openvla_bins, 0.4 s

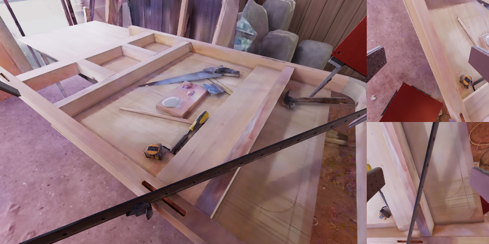R 347 -36 400, -7 52 85, 59 71 -39, 94. L -418 -39 380, 2 24 97, 80 -58 13, 94. Base. Camera 532, 0 -73 -68

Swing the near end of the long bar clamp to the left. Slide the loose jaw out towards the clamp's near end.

72 184 207 74 163 153 255 128 128 128 128 128 128 255 128 128 129
